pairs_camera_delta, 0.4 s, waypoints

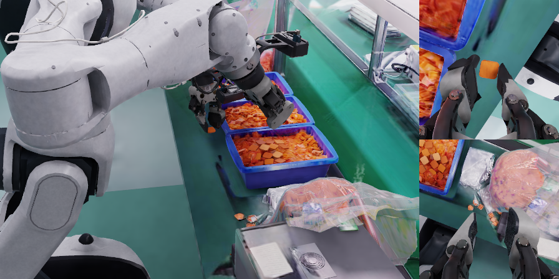R 128 -47 1045, 50 56 67, 51 44 -74, 36. L 1 -34 1420, 17 95 27, -82 29 -49, 19. Camera 787, 0 -86 -51

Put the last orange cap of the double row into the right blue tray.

R: position x=+0 y=+1 z=+0 rotation rx=+0.0 ry=+0.0 rz=+0.1 grip=+1 | L: position x=+18 y=-2 z=-13 rotation rx=-0.2 ry=+0.2 rz=-0.4 grip=-19
